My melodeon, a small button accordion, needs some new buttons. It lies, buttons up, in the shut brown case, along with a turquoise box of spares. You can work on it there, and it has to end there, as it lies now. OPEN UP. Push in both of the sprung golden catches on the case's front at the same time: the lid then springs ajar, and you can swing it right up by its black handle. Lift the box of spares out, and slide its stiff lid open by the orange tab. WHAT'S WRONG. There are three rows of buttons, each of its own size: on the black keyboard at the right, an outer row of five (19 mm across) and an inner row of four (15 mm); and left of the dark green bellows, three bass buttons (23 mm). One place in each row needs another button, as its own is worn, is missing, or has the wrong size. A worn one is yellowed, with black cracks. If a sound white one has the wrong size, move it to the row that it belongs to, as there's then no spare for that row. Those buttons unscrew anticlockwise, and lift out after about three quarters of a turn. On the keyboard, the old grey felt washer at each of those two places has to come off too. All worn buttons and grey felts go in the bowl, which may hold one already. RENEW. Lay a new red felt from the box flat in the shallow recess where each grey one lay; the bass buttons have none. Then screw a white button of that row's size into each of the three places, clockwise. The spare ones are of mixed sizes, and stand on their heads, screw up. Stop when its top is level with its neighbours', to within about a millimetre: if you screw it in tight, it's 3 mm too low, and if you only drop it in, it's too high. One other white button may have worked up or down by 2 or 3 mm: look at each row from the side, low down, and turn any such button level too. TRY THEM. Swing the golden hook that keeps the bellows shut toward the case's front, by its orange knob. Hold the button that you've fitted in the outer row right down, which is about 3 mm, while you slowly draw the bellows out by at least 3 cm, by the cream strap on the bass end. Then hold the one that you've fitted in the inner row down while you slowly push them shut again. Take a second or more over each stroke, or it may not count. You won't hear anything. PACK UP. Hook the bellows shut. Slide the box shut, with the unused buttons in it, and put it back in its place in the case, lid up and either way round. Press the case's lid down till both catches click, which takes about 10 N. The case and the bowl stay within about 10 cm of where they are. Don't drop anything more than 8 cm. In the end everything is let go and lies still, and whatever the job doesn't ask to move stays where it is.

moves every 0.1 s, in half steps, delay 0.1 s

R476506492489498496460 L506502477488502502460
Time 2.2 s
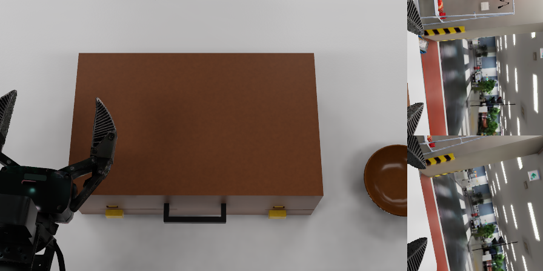C569 R580659311497494600598520504095e560646164 L453663333509500600599508491095e420654185

R455512483480498491460 L513504453477504506460
R435516476476494488460e548458458 L515506441473506506460
R431522475474492488460e569456463 L515516439473506506460e467472469
R444518481480492491460 L511514456481504505460e473480482
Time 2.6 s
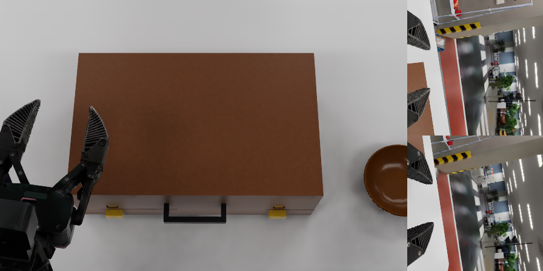C569 R572662308496509600599514502054e564642159 L455665324511517598599510487055e417651180

R447518482481492493460 L513518457481506505460
R440526479476492490463e560474494 L514530451474506504462
R449514484483494493477e567476501 L510520460480504503476
R444520481481490493491 L510520462480506503490
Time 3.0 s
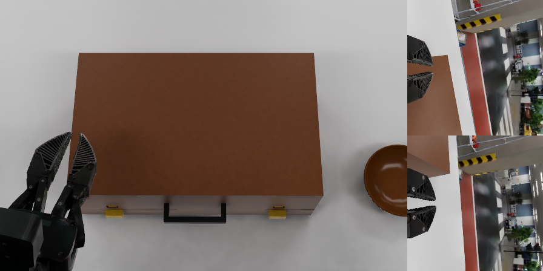C569 R562667304493525597600508505004e574636157 L458671315513533594598511482005e413647176

R440530477476490490500 L511532454475508506500
R451518484483492493500 L508524464481506505500
R449516488483490493500e530508526 L511524466480506503500
R443528483476488492500e532518537 L512538460474508504500
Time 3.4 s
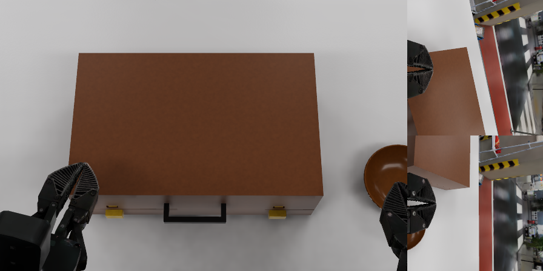C569 R552674300490540591600502510000e580636159 L460677306516548586597511476000e413647176

R449516488485488492500 L508524472482506503500
R451518488485490494500 L508526474482506503500
R447532482476488492500 L511540466476510502500
R454520489483488495500 L508528474482508501500
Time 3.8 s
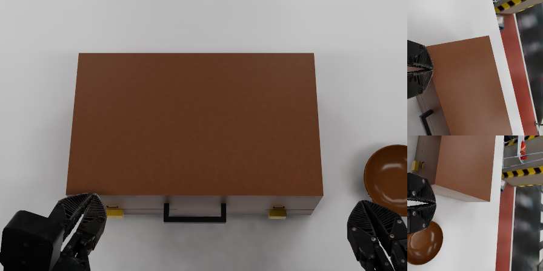C569 R542681296487555582599498517000e583640166 L462685299519562576595508469000e413649179

R457516495487488496500 L503530479482506503500
R451536484479486493500 L510544472476510502500e499518543
R456526491483490495500 L505536481480508501500e494514539
R461526496485490496500 L495534493485506504500
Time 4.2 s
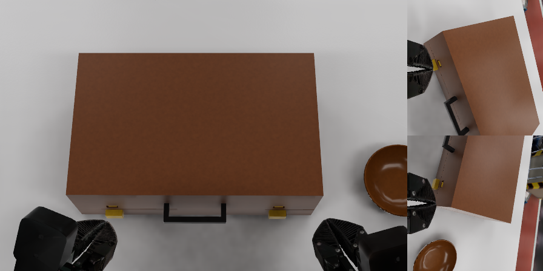C569 R533687292483568572596497527000e580649177 L464694292523575562592503461000e414652185

R460536490481488497500e491528558 L501536492484506503500
R464534492483488497500e497524557 L504534489484506501500
R484518501493492495500 L503518495490504500500
R488518500493494497500 L502508500e488500516
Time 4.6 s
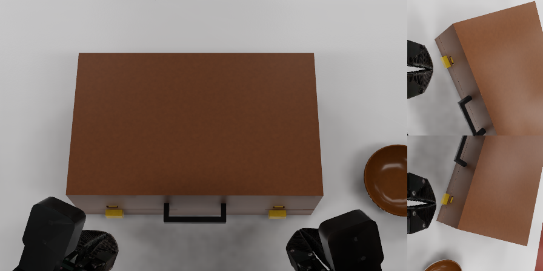C569 R527693290479575563594498534000e578653186 L464700290524581554591501458000e414654190

R487524496491494497500 Le483496511
R485522496492494499500 L494506501
R485518496492494501500e515502530 L498504500498500502500
R489514498494496499500e521500529
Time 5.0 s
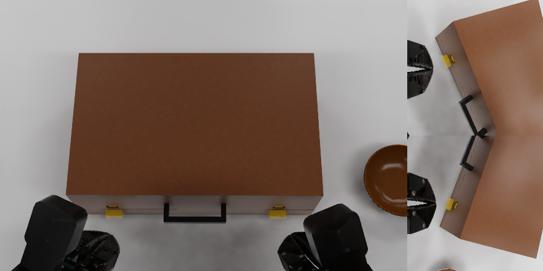C569 R524698289477579557593499538000e577655190 L464701290525581553590501457000e412653192

R501514504495498497500 Le488498512
R492514499496496499500 L502502500e480494511
R491514497494496499500 L492504503498500500500
R491512495494496499500e516498522
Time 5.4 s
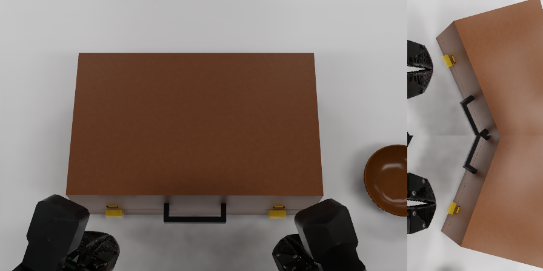C569 R523700289477581554592499540000e579655195 L464701289524582552590501457000e411653193

R494506501e521496517
R505504505
hold
hold
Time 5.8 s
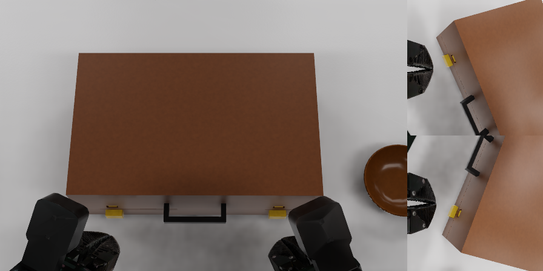C569 R522701289477582552591500541000e581655197 L464701289525582552590500457000e411653194

hold
hold
hold
R500504502 L500502502
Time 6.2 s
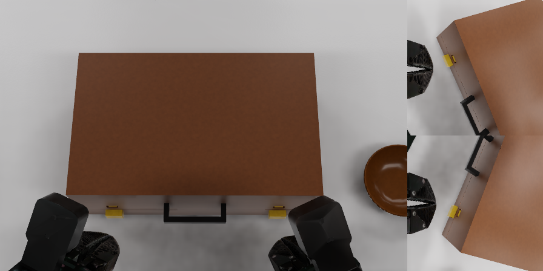C569 R522701289477582552591500541000e581655198 L464701289525582552590500457000e410653194

R499506504 L501506504
R499510508e531490515 L501510506
R498512511e538486520 L501514508e478492512
R504518514502498498500 L502518510e474490514
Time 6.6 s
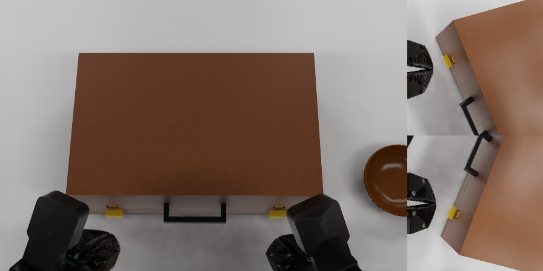C569 R522703290477582552591500541000e584654200 L464703291525582552590500457000e409653195

R498520514 L498520511
R498520512 L502520510500498500500
R498518514 L502518510
R499516516500498502500e518494521 L502518512e487496518
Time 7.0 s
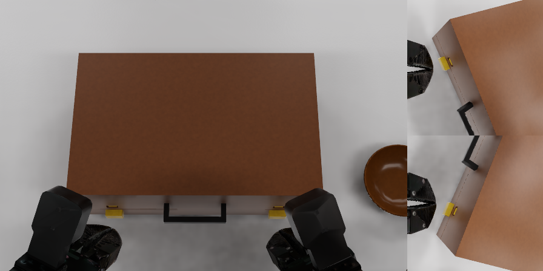C569 R522706293477582552591499542000e587653203 L464706293524582552591500458000e406652197

R499514516e518492523 L500514514e483496523
R502508510 L500508510
R497504509 L503504508
R498502512 L502504512
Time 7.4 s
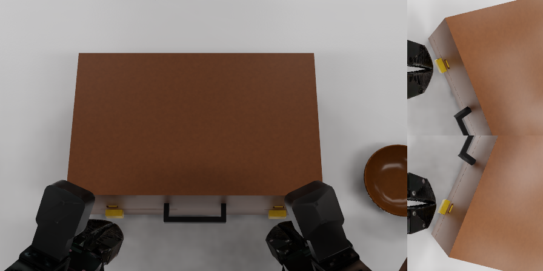C569 R522709296476582552591500542000e589652206 L464708296524582552591500458000e404651200

R498502514 L502504512
R498500512 L502502512e489496520
R498500514e505498521 L502500512e487496522
R498498514e507496521 L498498512
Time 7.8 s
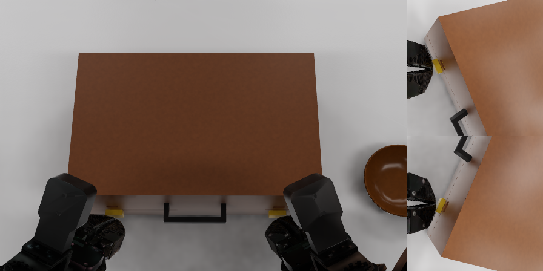C569 R521709298475582552591500542000e589652208 L464709297525582552591499458000e404651202

R502498512 L500498510
R503498508 L499498506
R503498506 L499498506
R503496506 L499498506
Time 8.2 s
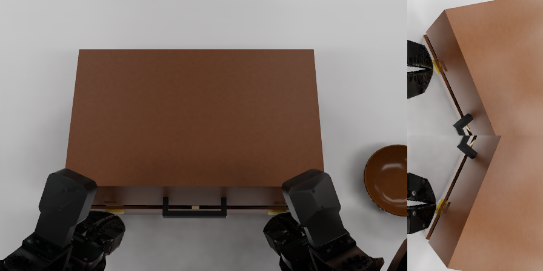C569 R521709298475582552590500543000e590652209 L464709298524582552591500458000e403651204

R503496506 L499498504
R503496506 L499498504
R503498506 L499498506
R503498506 L499498504
R503498506 L499498504
R502492500 L500492498
R503488493 L499488492
R501480482 L501480480
R499476470 L503476469
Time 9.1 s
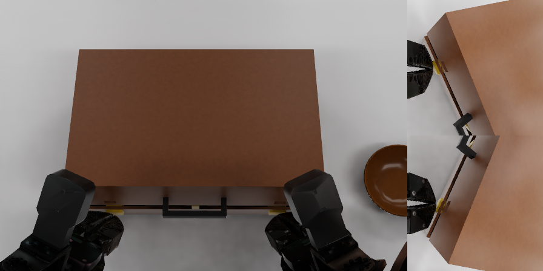C569 R522708298476582552591500542000e590651209 L464707297524582552591500458000e403651203

R498480472 L504480473
R496486476e512494496 L504488477e481488495
R497494484507466479500e546472547 L498474486496492501540e505504507
R497498492518434459500 L489460496492484503540
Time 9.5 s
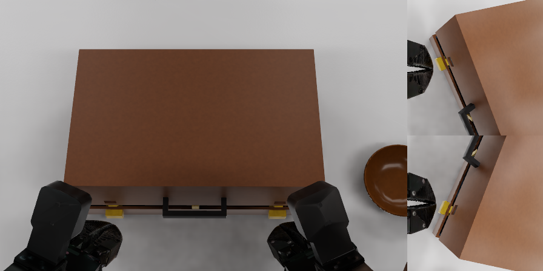C569 R522704293476582552587494549000e594648211 L463703292522583552592500461006e404651201

R496496499523420452500 L491460508496486501540
R493498493520420450500 L490472512500490498540e508506515
R494500491522420448500 L485482506498492500534e480492517
R494500491522418450500 L482486503496492503524
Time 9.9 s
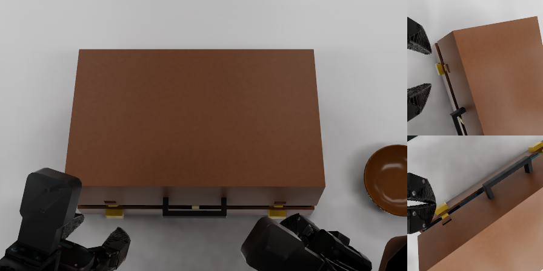C569 R522704295476581553540458582000e605635230 L461696294517584552595500469059e409654203

R490492487522442474532 L488486504498492500511
R484480490522464497532 L492486503498494500500e472486515
R479486483519474505526 L494490501498496500500e454478517
R475486486521478507510 L492494499498498502500
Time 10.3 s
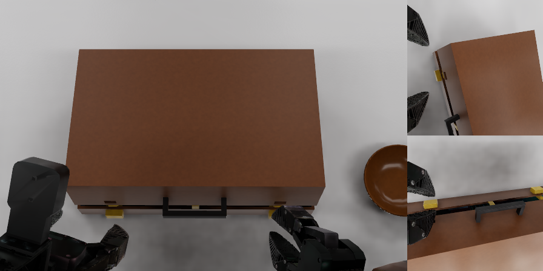C569 R518699295466573559510440580028e611623241 L458693295513584552597500475070e406653206

R475492484521478507500 L499498496
R473494484521478507500 Le465480510
R476498488523482506500 L503502495e457474511
R476500488523482506500 L503502493
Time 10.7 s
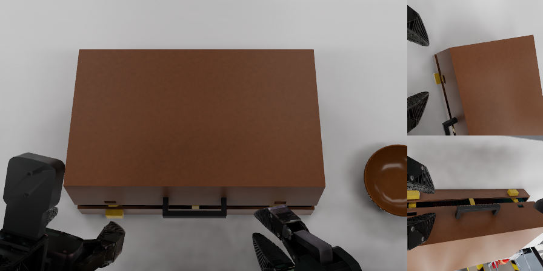C569 R511695295452558566504426567031e614620239 L457692296512585552597501476070e401650208

R475502486525482504500 L505502493
R476502490527484504500 L503500495
R484508488512492502500 Le477484508
R488510490510494500500 Le475482508
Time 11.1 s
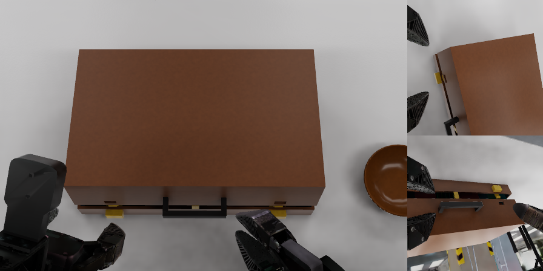C569 R506694294443544569500416554031e613621239 L458692295513585552597500475070e398649209

R483500493517492503500
R482506489515492504500
R491510491506496501500
R491508493506496499500
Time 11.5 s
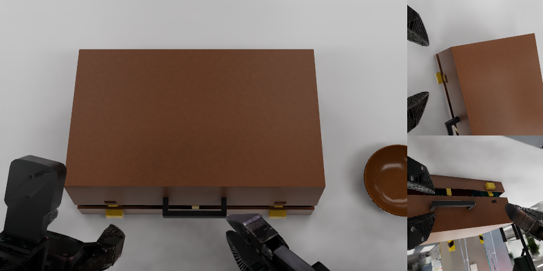C569 R503693294439535571500410545031e612623240 L458692295513585551597500475070e396647209

R489504494510494500500
R487506492512494502500
R487508492512496502500
R489508492508496501500 Le491492506
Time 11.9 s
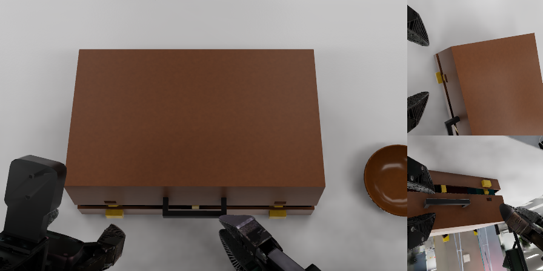C569 R501691294436528572500407536031e610624240 L458692295513585551597500475070e396647210

R495510493 Le491492506
R499508494
R501506494
R501506494
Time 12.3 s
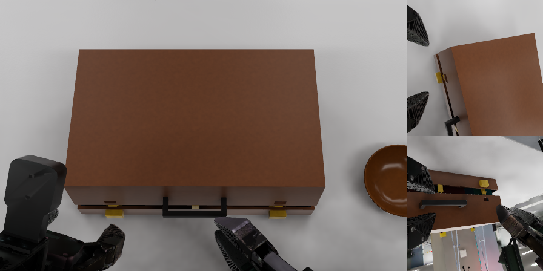C569 R500692293435525572500406534031e609626241 L458692295513585551597500475070e395646210

R501506496
R501506496
R501504496
R502504498
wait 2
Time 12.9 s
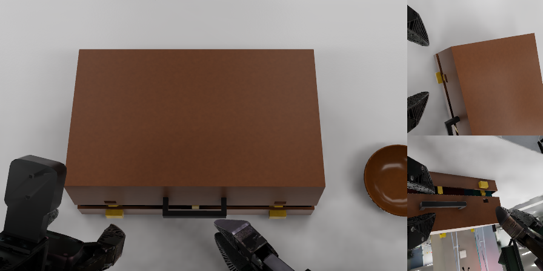C569 R500692293435526571500406534031e609626241 L458692295513585551597500475070e395646210

hold
R496502503
R493502507
R484502515
R477504522
R474504524
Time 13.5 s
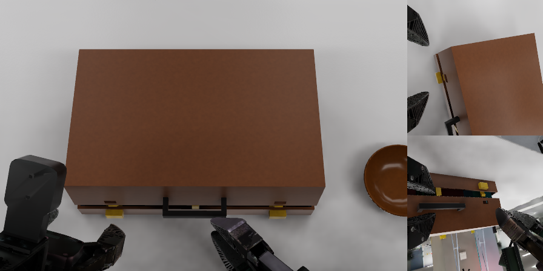C569 R497694295435527571500406535031e607627242 L458692295513585551597500475070e395646210

R476504524
R481502519
R486500514
R493498507500500500487
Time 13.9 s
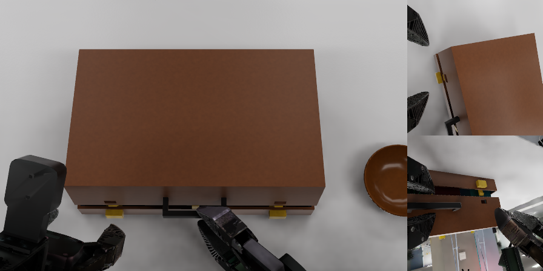C569 R493695298435526571500406534031e604629244 L458692295513585551597500475070e395646210

R497498505500502500487
R499496504502502500489
R496494501
R496496499
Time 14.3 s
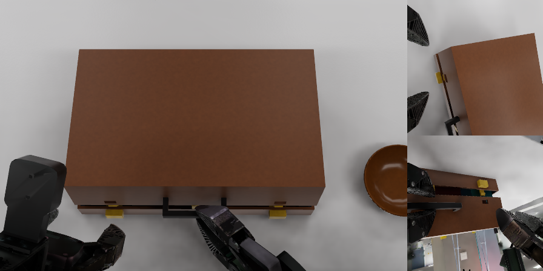C569 R494695299436527572499406534019e603630245 L458692295513585551597500475070e395646210

R496496499
R496496501
hold
R499486504498500500500
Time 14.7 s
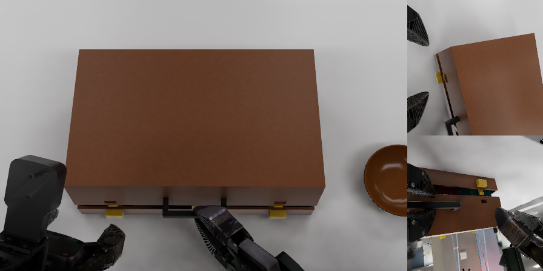C569 R493695298436526572499406534018e603629245 L458692295513585551597500475070e395646210

R499474508496500501500
R501448520490502500500
R503428530488504498500
R499404545490504500500
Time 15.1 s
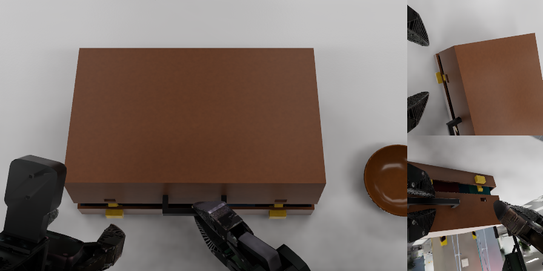C569 R493688300437534570498409542018e606625246 L458692295513585551597500475070e395646210

R500402551488506500500
R500402563488506500500e514464514
R499404569488504500500e509466517
R500410575488506500500
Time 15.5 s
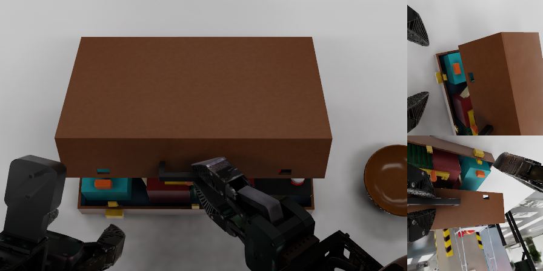C569 R493672309439544566498416554018e608618250 L458692295513585551597500475070e395646210

R501414581490506500500
R499422585490504500500
R500428591490504500500
R502440591489506498500
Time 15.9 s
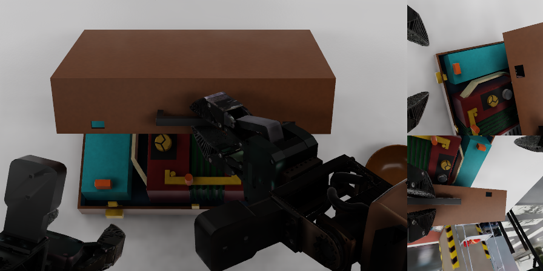C569 R493659324442552562499423564018e607612256 L458692295513585551597500475070e395646210

R503450585491506497500
R503464568494504499500
R503472568492504499500
R504476574489504498500
